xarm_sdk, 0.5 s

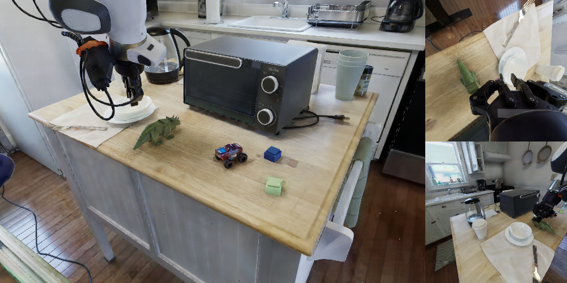R 493 27 106, 20 39 -90, 45 78 44, 30. Camera 19 -552 412, 70 46 -55, 52 -85 -4
arm.set_servo_cartesian([493.3, 27.2, 106.0, 154.1, -1.0, 150.5])
arm.set_gripper_position(285)

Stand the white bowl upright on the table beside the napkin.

arm.set_servo_cartesian([503.3, 30.2, 98.0, 154.0, 0.0, 150.5])
arm.set_gripper_position(289)
